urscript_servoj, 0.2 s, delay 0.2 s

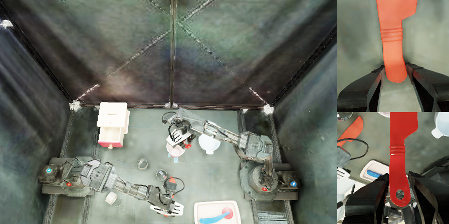R joints -20 23 -36 9 116 33, 101 -71 269, -21 -18 -96, 65 -76 0, 25. L joints -17 33 -4 -3 59 -97, -156 13 12, -4 0 -100, -18 -98 1, 28. Camera -220 5 1233, 45 1 -89, 2 -100 0
servoj([-0.3411, 0.3941, -0.6199, 0.1656, 2.0270, 0.5841]) # right
rq_move(152) # right
servoj([-0.3032, 0.5703, -0.0743, -0.0451, 1.0376, -1.6852]) # left
rq_move(141) # left

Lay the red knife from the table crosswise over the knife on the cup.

rq_move(186) # right
servoj([-0.3098, 0.5744, -0.0781, -0.0425, 1.0459, -1.6934]) # left
rq_move(178) # left
